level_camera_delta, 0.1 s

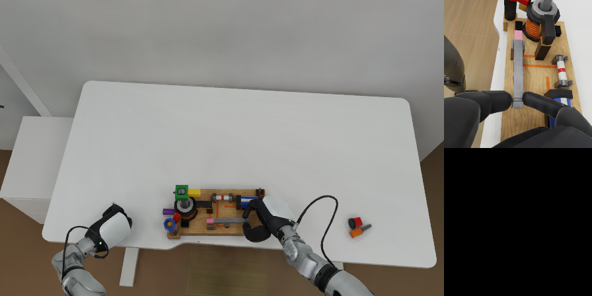R 66 1095 324, -67 74 6, -1 -9 100, 12, tips -11 98 187, -10 125 190, -17 98 120, -37 101 116, -58 103 121. L -335 1183 356, -14 71 69, 97 -5 25, 18, tips -6 87 196, -5 120 199, 5 92 124, 26 97 121, 46 101 126. Camera 1193, 0 89 45, 100 0 0

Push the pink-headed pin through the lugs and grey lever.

R500500500500500500488t500500500i500500500 L501495498499501500482t500500500
